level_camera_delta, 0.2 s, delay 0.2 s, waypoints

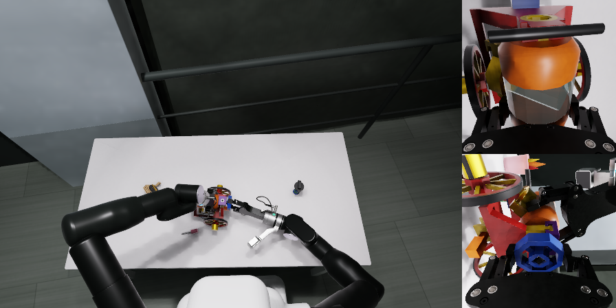R 2 1155 369, -94 2 35, 0 -100 4, 54. L -69 1149 379, 25 94 22, 9 -25 96, 61. Camera 1277, 0 89 46, 100 0 0

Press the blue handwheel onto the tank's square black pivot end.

R500500500500500500484 L500500500500502499486
